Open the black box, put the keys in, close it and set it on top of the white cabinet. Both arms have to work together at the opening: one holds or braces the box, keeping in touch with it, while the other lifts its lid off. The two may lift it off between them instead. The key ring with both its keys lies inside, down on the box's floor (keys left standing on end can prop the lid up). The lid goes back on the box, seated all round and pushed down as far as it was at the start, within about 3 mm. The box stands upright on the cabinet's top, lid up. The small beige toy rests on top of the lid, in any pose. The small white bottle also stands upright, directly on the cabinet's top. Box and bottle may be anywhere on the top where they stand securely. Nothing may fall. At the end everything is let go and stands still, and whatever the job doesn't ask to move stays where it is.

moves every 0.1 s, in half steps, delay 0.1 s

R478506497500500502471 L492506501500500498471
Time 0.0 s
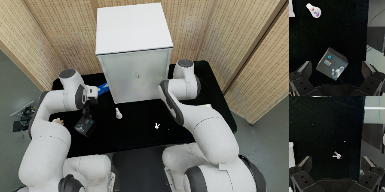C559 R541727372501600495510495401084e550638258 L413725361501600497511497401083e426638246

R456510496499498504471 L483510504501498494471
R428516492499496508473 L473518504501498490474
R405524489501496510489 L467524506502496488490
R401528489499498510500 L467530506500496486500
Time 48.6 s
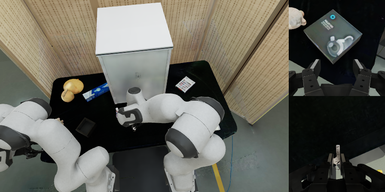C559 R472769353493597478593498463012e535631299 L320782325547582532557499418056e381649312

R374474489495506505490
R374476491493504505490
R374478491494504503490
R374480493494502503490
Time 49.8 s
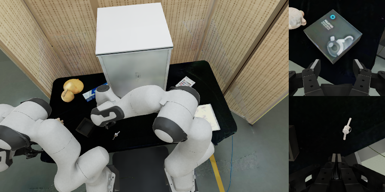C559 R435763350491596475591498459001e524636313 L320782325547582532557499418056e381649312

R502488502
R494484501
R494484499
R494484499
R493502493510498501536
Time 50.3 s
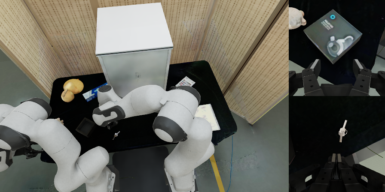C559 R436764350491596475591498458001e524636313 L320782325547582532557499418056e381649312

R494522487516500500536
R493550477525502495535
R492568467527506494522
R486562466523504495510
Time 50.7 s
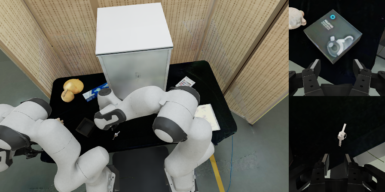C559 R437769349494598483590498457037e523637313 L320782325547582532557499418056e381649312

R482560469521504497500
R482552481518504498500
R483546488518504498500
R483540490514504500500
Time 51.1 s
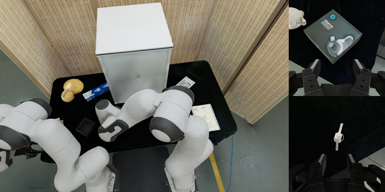C559 R438779344498600493589499455037e519638315 L320782325547582532557499418056e381649312

R481530489512504502500
R481524491512502502500
R481518493510502503500
R481518493510502503500
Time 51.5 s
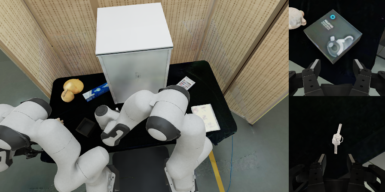C559 R438783343499600497589499454037e516640316 L320782325547582532557499418056e381649312

R481516493510502503500
R483518494510502503500
R481516491508502503500
R481510493506502503500
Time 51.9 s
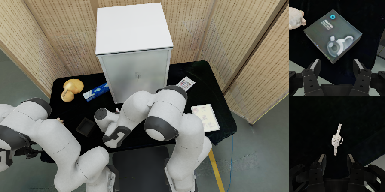C559 R438785342501600500588499453037e515641316 L320782325547582532557499418056e381649312

R480506495505500505500
R480500499505500505500
R480498499503500504500
R480498499503500504500
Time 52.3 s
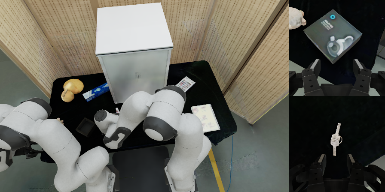C559 R438786342501600500588499453037e514641316 L320782325547582532557499418056e381649312

R480498499503500504500
R480498499503500504500
R480498499503500504500
R480498497503500504500
R482500498
R486500498
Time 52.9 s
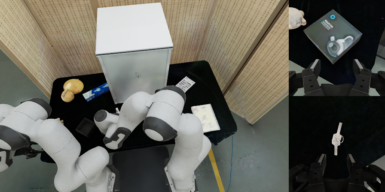C559 R437786342500600501588501453037e514641316 L320782325547582532557499418056e381649312

R490500501
R490500503
R490500503
R490500503
R490500503
R490500503
R492500501
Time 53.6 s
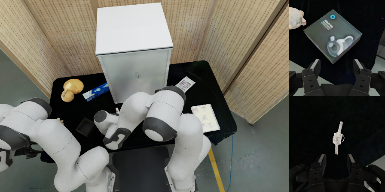C559 R436786342499600501588501453037e514641316 L320782325547582532557499418056e381649312

R492500501
R494502501
R494502501
R496502501
R496500501
R496500501
R496500501
R496506501
R496512503
R496518503
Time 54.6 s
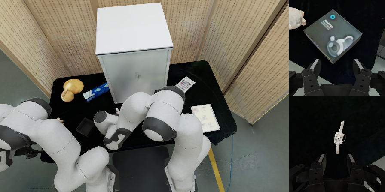C559 R436786342499600502588502453037e513641317 L320782325547582532557499418056e381649312

R495522505
R493522505
R493522505
R493520505
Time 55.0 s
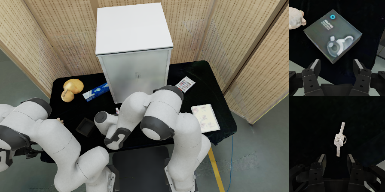C559 R436789343499600502588502453037e511643318 L320782325547582532557499418056e381649312

R493520505
R493518505
R494518503
R494518503
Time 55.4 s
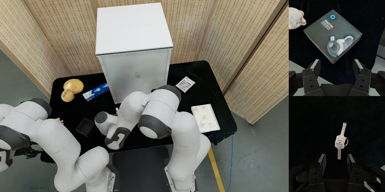C559 R436792343499600502588502453037e509644320 L320782325547582532557499418056e381649312

R494520501
R496520501
R496516501
R496514501
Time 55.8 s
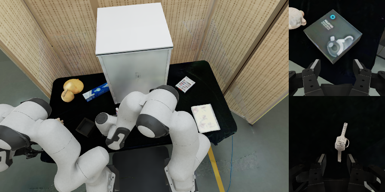C559 R436795343499600501588501453037e507646321 L320782325547582532557499418056e381649312

R494512503
R494510503
R494512503
R494512503
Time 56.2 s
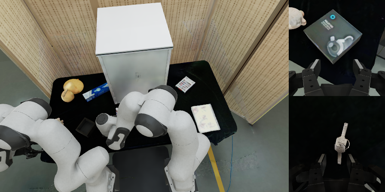C559 R436797343499600502588502453037e506647322 L320782325547582532557499418056e381649312

R494514501
R500500500
hold
R500498500
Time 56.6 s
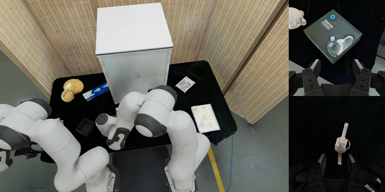C559 R436797343499600502589502454037e506647322 L320782325547582532557499418056e381649312

R502496498
R502494498
R504494499
R504492499
R504490497
R506488497
R506486497
R509484495
R509484495
R509484495
R509482495
R509480495
R509480495500500500463
R509480495500500500463
R509480495500500500464
R506476497500500502480e520484489
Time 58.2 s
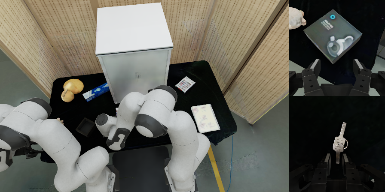C559 R436796343500600502589501454006e507647321 L320782325547582532557499418056e381649312

R508476497500502502494
R508476497500502502494
R508476497500502502494
R508478497
R509478495
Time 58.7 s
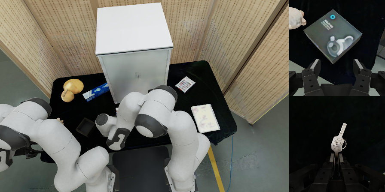C559 R436796343499600502589502454007e507646321 L320782325547582532557499418056e381649312

R511480495
R513484494
R515486494
R515486494
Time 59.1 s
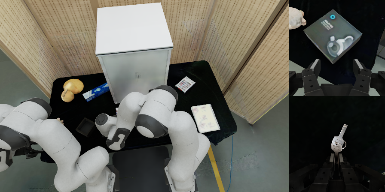C559 R436795343499600502589502454006e507646321 L320782325547582532557499418056e381649312

R515486494
R513486496
R513486496
R508490497
R506494497
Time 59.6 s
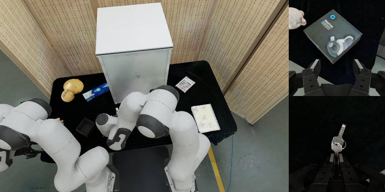C559 R437794343499600503589502454006e508645320 L320782325547582532557499418056e381649312

R504496497
R503498496
R503498496
R503498496
R503498496
R503496496
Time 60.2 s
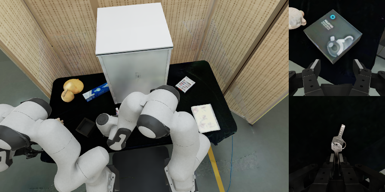C559 R437794343499600502588502453006e509645320 L320782325547582532557499418056e381649312

R503496496
R502496498
hold
hold
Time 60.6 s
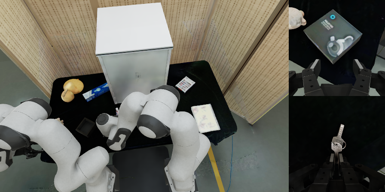C559 R437794342499600502588502453006e509645320 L320782325547582532557499418056e381649312

hold
hold
hold
hold
hold
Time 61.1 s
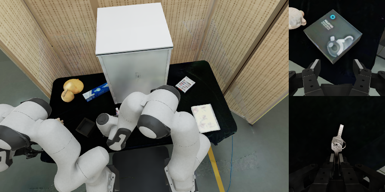C559 R437793342499600502588502453006e509644320 L320782325547582532557499418056e381649312

R503482504
R505464509
R501448520496498499494
R498440530494498501494
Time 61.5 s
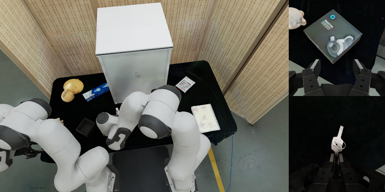C559 R437789343498600500588502453006e512643319 L320782325547582532557499418056e381649312

R476436543492498503494
R456436557489500505494
R428434555487500504494
R411432549487500504494
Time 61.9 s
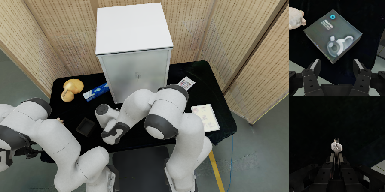C559 R434780349496600496589501454006e516640318 L320782325547582532557499418056e381649312

R396432536487500504494
R390436526487500504494
R385444517487500504494
R379454514488500502494
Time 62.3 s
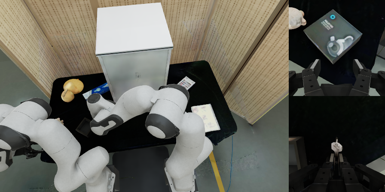C559 R422767353494599492589502454006e516641319 L320782325547582532557499418056e381649312

R379472512488500502494
R377486512488500502494
R394502508490502501494
R394520508490504499494
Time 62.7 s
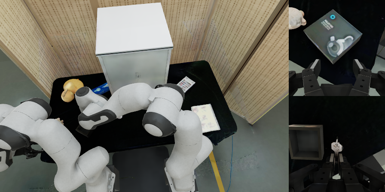C559 R406759354491599487590502456006e511645322 L320782325547582532557499418056e381649312

R392532508492504499494
R402536509494506497494
R409548514496506497494
R425556518499506496494
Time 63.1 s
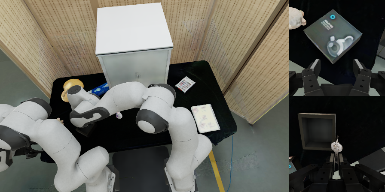C559 R396760352490598483590502457006e505650326 L320782325547582532557499418056e381649312

R436560524501506494494
R446558525501506494494
R454550526503506494494
R460546525505506493494
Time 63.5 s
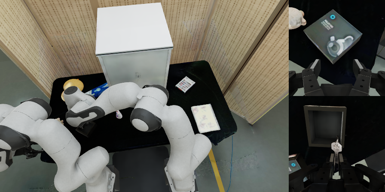C559 R389765352489597479590501456006e500656330 L320782325547582532557499418056e381649312

R466542526507506493494
R470540524507506493494
R470540524509506493494
R473542523509504493494
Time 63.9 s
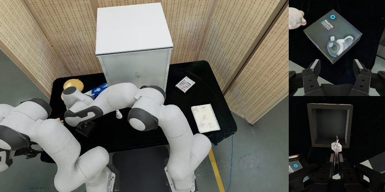C559 R387767353488597479590501456006e498659331 L320782325547582532557499418056e381649312

R475542523509504493494
R477538523507504493494
R481534524507506493494
R485530524509506493494
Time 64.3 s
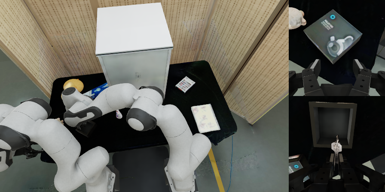C559 R385769353488597478590501456006e497660332 L320782325547582532557499418056e381649312

R487528522509506493494
R487528520509506493494
R487528520509504493494
R487528520509504493494
R487528520509504493494
R487528520509504493494
R487528520509504493494
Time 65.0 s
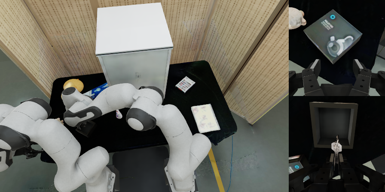C559 R385769353489597479590501456006e496661332 L320782325547582532557499418056e381649312

R487524518507504495494
R488516515504504497494
R490506511
R495498509
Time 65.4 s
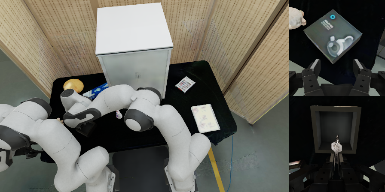C559 R384773355491598481589499455006e494664332 L320782325547582532557499418056e381649312

R499494508
R499492508
R501494506
R501494506
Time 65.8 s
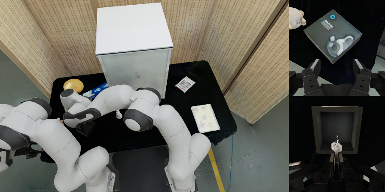C559 R383773355491598481589500454006e493664333 L320782325547582532557499418056e381649312

R501494506
R501494506
R501494506
R501494506
R501494504
R502496502
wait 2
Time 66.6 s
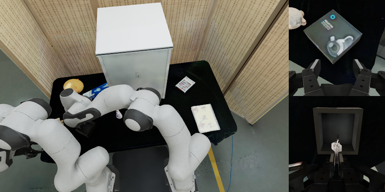C559 R384773356491598482589500454006e493665333 L320782325547582532557499418056e381649312

hold
R509514509
R516530518502500498494
R521548527
R522560529
R513552520
R505548509
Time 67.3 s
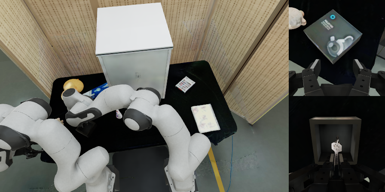C559 R387780360494598483588497453006e493667334 L320782325547582532557499418056e381649312

R496542501499496506494
R494530499499496506494
R493528495501496506494
R489526494501496508494
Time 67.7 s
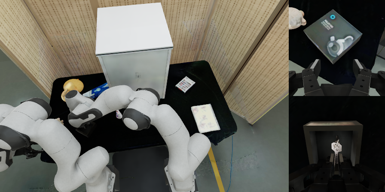C559 R387784360494598483588497453006e492669335 L320782325547582532557499418056e381649312

R487526492501496508494
R491522493501496506494
R491522493501498506494
R491522493
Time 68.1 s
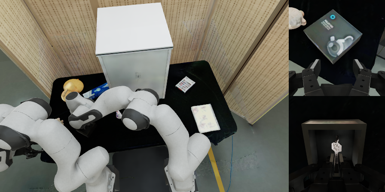C559 R386786359493598483588498453006e491670335 L320782325547582532557499418056e381649312

R491526493
R493530491
R495530493499498504516
R499530496499498504516
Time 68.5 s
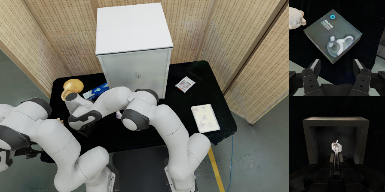C559 R385786358493598483589499454006e490670335 L320782325547582532557499418056e381649312

R500528498499500504516
R498524500
R496514501
R496508501
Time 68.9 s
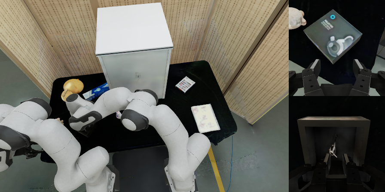C559 R386789357493598482589498454022e490671335 L320782325547582532557499418056e381649312

R496504501
R496504501
R496504501
R496504501
R496504501
R498506500
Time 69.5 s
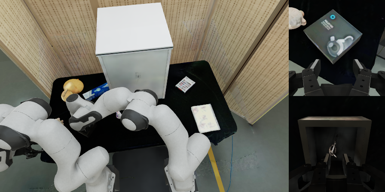C559 R385789358492598483588499453022e490671335 L320782325547582532557499418056e381649312

R500506498
R502506498
R504504499
hold
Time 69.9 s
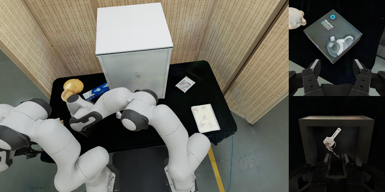C559 R385790357491598483588500453022e490672335 L320782325547582532557499418056e381649312

hold
hold
hold
hold
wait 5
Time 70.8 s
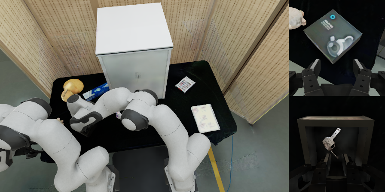C559 R385790357491598483589500454022e490672336 L320782325547582532557499418056e381649312

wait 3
R500496498
R500496498
R500496498
R500496498
R500496498
hold
hold
R500476500
R500454500
